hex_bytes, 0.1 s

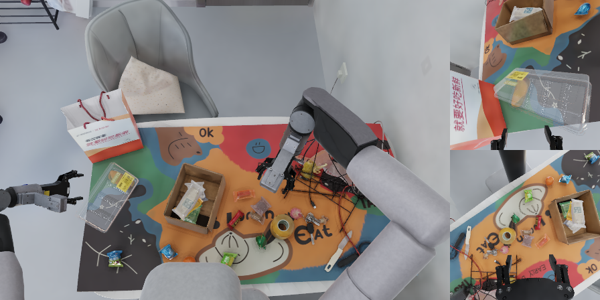R 141 934 330, -18 94 -29, -85 0 53, 70. L -476 1137 384, 55 74 39, -10 52 -85, 70. Camera 1237, 1 91 42, 100 -1 0

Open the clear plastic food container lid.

8008008008008008000007F37E38327A980F8B1000
